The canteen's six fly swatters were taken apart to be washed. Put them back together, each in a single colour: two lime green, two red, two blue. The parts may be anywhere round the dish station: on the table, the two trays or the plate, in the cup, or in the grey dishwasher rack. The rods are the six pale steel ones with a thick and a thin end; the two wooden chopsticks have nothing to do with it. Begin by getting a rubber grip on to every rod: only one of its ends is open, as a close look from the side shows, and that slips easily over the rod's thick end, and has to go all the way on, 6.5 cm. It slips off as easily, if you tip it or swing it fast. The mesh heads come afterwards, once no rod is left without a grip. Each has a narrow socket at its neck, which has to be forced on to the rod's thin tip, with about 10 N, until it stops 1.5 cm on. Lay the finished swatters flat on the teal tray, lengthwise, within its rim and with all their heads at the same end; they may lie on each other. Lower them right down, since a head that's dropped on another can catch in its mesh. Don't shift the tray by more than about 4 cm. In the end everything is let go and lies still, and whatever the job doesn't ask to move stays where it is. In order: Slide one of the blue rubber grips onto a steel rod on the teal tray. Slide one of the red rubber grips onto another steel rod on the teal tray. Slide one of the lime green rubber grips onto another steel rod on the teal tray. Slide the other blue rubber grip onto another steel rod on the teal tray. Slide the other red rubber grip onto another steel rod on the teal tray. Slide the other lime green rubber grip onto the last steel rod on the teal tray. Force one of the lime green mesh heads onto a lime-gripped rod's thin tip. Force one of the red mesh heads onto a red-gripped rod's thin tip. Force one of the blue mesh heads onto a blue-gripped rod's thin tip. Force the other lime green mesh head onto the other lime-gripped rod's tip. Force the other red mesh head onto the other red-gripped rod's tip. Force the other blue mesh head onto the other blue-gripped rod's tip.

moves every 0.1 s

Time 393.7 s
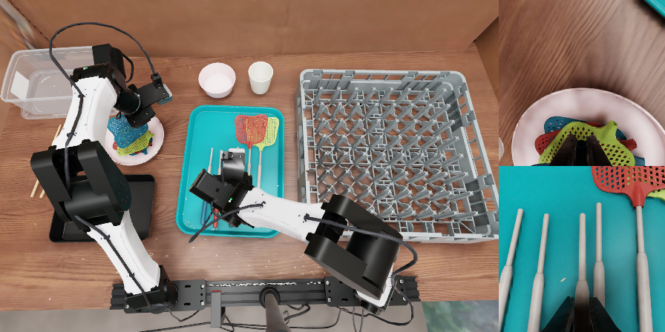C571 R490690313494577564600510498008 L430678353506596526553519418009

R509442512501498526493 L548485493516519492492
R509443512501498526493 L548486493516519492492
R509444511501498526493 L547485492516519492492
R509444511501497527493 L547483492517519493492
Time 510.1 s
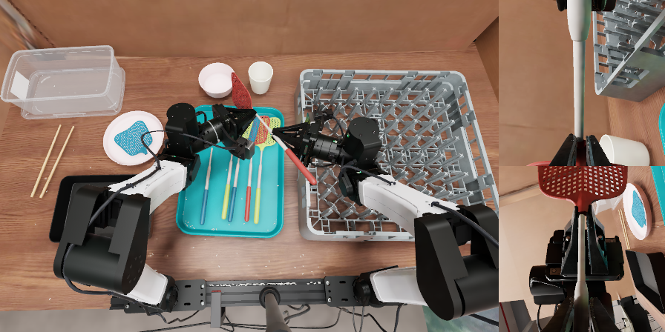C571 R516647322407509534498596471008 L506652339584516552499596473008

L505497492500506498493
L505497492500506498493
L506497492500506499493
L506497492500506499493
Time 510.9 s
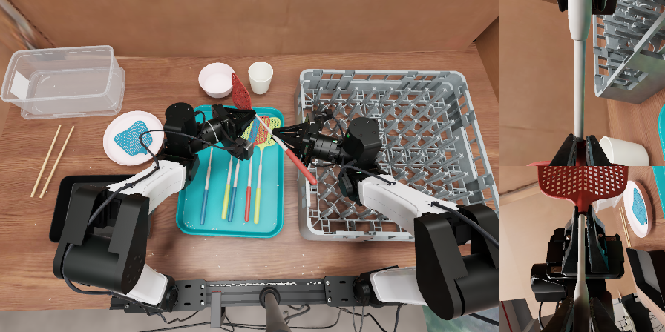C571 R515647322406508534498596471008 L505652338585515550499596472008

L506497494500504499493
L506497495500504499493
L505498495500504499493
L505497495501503499493
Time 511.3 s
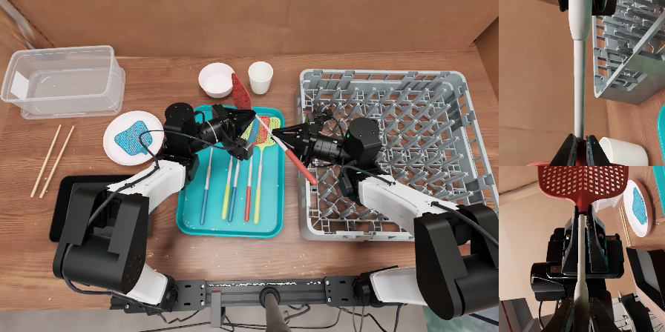C571 R515647322406508533498596471008 L505652338585515550499596472008

L505497496501503499493
L505498496501503499493
L505498496
L505498496
L505498496
L505498496
L505498496
L505498496
R501501502 L505498496
R501500502 L503498499501501500493
L501499502501499501493
R500500502 L500499504502497501493
L500499504502497501493
R500500501 L498500506502496501493
L497500508502494502493
L497500508502494502493
L497500508502494502493
L497500508502495502493
L497500508502495502493
L497499508502495501493
L497500508502495501493
L497500507502495501493
L497500507501496501493
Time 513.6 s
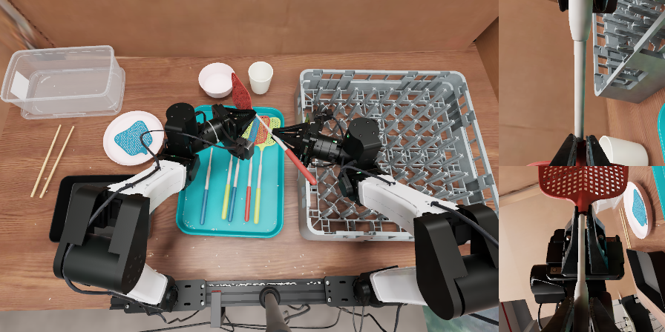C571 R515647322406508534498596471008 L506652339584516551500596472008

L497500506501496501493
L497499505501497501493
L497499504
L496499504
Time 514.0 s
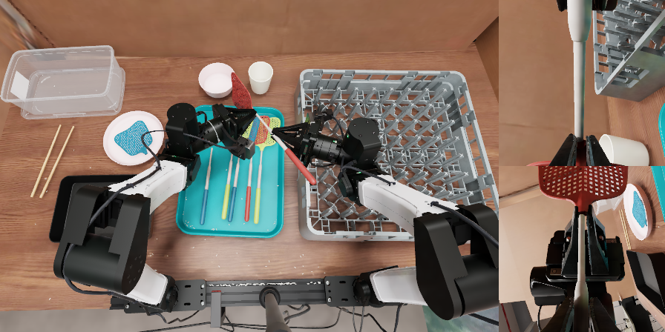C571 R516647322407508535498596471008 L506652339584516552499596472008

L496500504
L497500504
L497499503
L497499503
L497499503
L497499503
L497500503
L497499503
L497499503
L498500502
L498500502
L498500501
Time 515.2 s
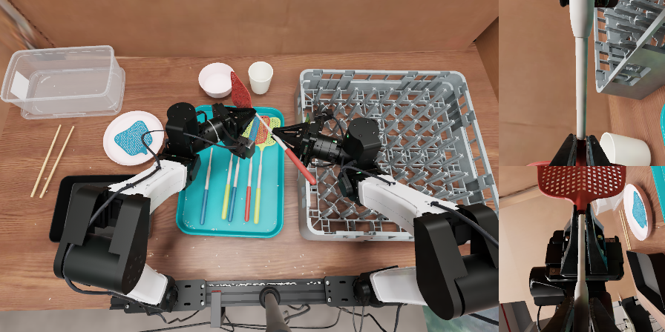C571 R516647323407508535498596471008 L506652340583516553499596473008

L498500501
hold
L500500499
R500500500 L501500498500501499493
L501500498
L502500497500502499493
L502500496
L502500496500503499493
R500500499 L503499495499503499493
L503499495499504499493
R500500499500499500493 L503499494500504499493
L504498494500505499493
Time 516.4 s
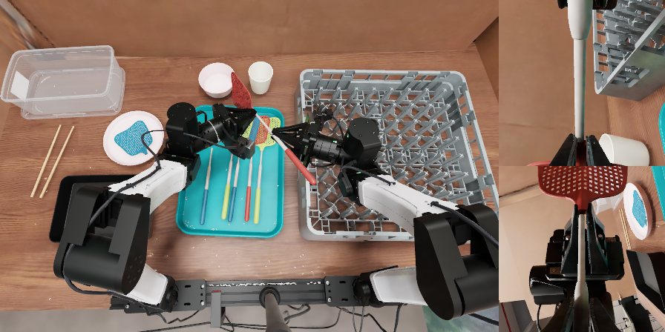C571 R515647322406508534498596471008 L506652339584516552499596472008

L504498494500504499493
R501500502500501500493 L503498495500503499493
R501500501 L503498495500504499493
R500500500500500500493 L503498494500504498493
R501500501 L504498493500505498493
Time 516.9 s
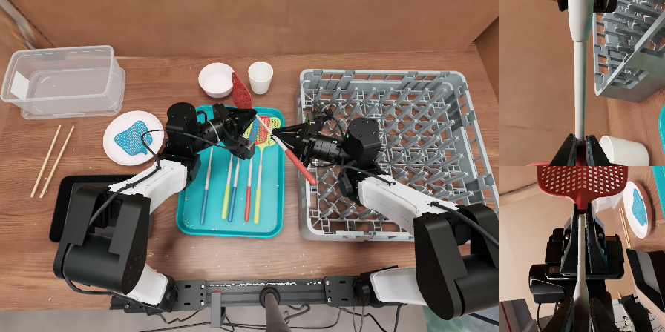C571 R515647322406508534498596471008 L506652339584516551499596472008

R501500502499501500493 L505498491499506498493
R501500502 L505498491499506498493
R501500502 L505498492499505498493
R501500503 L505498492499505498493
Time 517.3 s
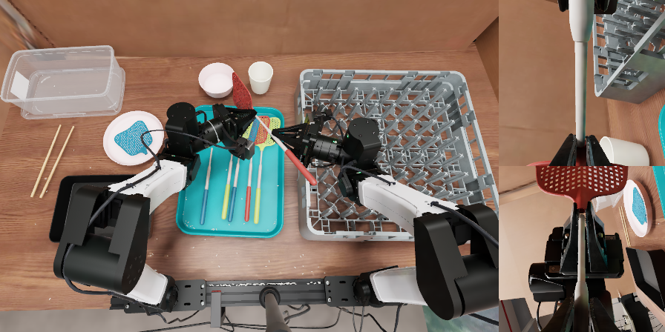C571 R515647322406508533498596471008 L506652339585516551499596472008

R501500503 L504498493499505498493
R501500503 L504498493499505498493
R501500502 L504498493499505498493
R501500502 L504498493499504498493
R501500502 L504498494500504499493
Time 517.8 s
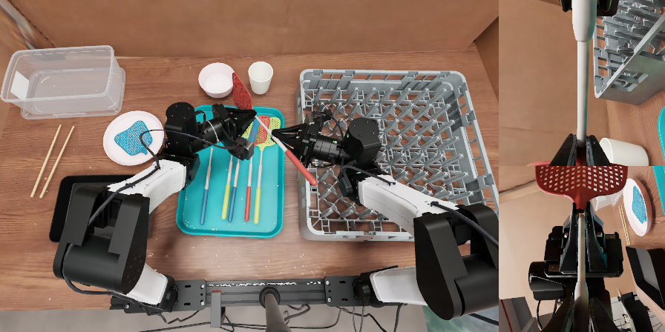C571 R515647321406508533498596471008 L506652338585515550499596472008

R500500502 L504499494500503499493
R500500502 L504499495500503499493
R501500503 L504499495500503499493
R501500503 L504499495500503499493
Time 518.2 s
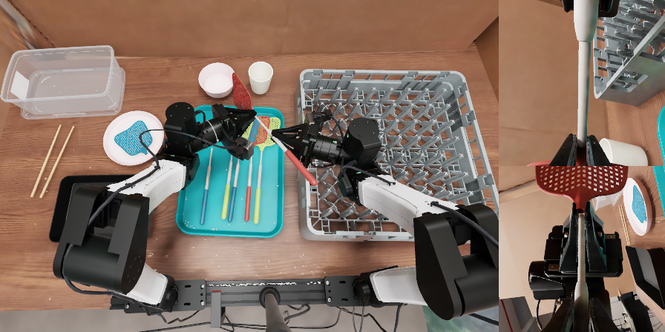C571 R515647321406508533498596471008 L506652338585515550500596471008

R501500503 L504499495
R501500503 L504499496
R501500503 L504500496
R501500502 L504500496
R501500502 L503500496
R500501502 L503501496
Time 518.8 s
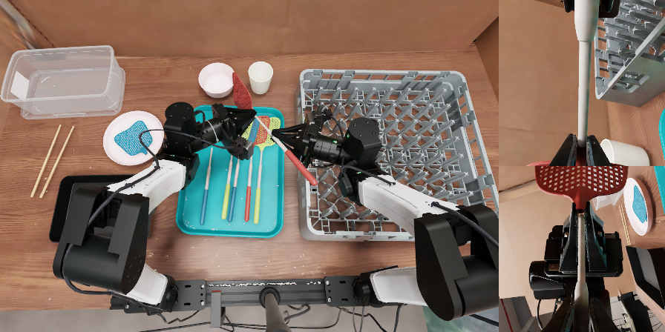C571 R515647321406508533498596471008 L506652338586515550500596472008

R500501502 L503501496
R501501503 L503501496
R501501503 L503501496
R501501503 L503501496
R501501503 L503501496
R501501503 L501502500500499501493
R501501502501501499493 L498503504501497502493
R501501502 L497503506501495502493
R500501502 L495503508501494502493
R500501502500501500493 L495503508500494502493
R501501502 L496504508500494502493
R501501502 L496503507500495501493
R500501502499501500493 L497503506499495501493
L498503505499496501493
R500501502 L498503504499496501493
R501501502 L498503504500497502493
R501501502501501499493 L498503504501497502493
R500501501503501499493 L498503504502497503493
R500501501504500498493 L498503504503497503493
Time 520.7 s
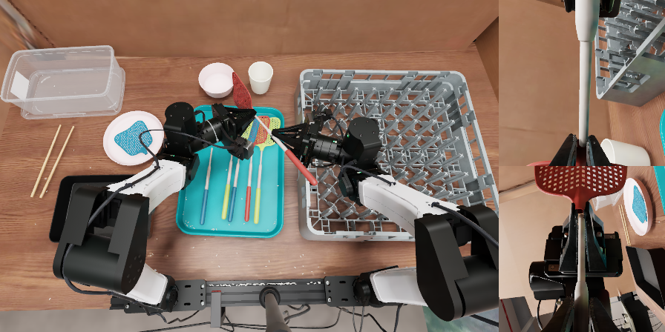C571 R515647321406508533498596471008 L506651338586514550500596472008

R501501502505500498493 L498503504504498503493
R501501502506500498493 L498503503504498504493
R500501501506500498493 L499504503504498504493
R500501501507500498493 L499504503504498504493
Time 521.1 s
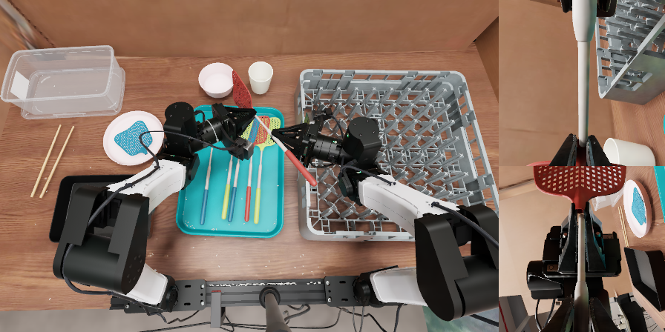C571 R515647321406508533500597474008 L506651338585514550499597475008

R500501501505500498493 L499504503502498503493
R500501501502500499493 L499504502500498502493
R500500501499501500493 L499504502498498501493
R500500501497501501493 L499504502497498500493
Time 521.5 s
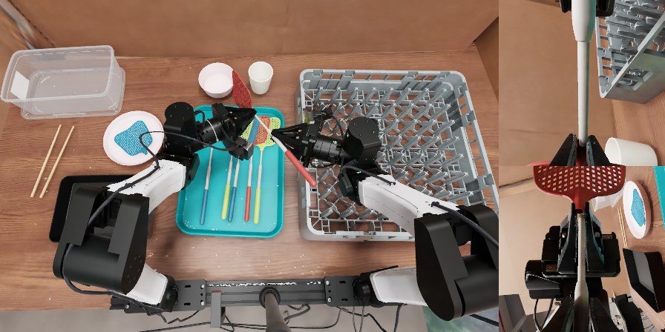C571 R515647321406508533500597476008 L506651338585514550498597476008

R500500501495501502493 L499504502495497499493
R501500501494501503493 L499503502494497498493
R501500501492501503493 L499504501494497498493
R500501500492501503493 L500504501494498498493
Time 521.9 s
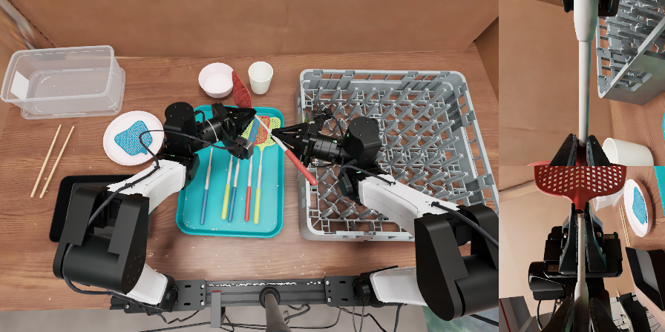C571 R515647322406508533498596472008 L506651339585514550500596473008

R500501500492501503493 L500504501494498498493
R500502500492501503493 L500504501494498498493
R501502500496501501493 L500503501496498499493
R501503500500500499493 L500503500499499501493
